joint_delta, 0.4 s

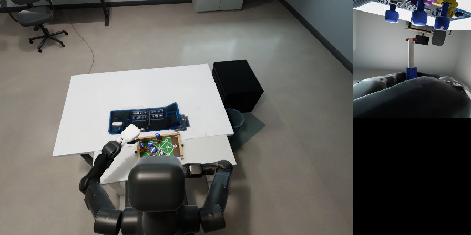R joints -52 -31 81 -21 -137 4 19, 393 58 193, 93 34 -14, -36 92 -17, 11, tips -33 91 167, -35 129 176, -33 94 115, -52 94 112, -70 99 108. L joints -40 40 -16 -22 38 0 -44, 470 135 242, 33 -41 -85, 65 -55 52, 51, tips 3 84 165, 5 154 179, 14 99 111, 32 102 111, 50 107 111. Camera -87 -48 1237, 57 -3 -82, -3 -100 2

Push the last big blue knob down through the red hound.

R447455515461515497480492t500500500 L343532437356407452360505t500500500i500500500l500500500
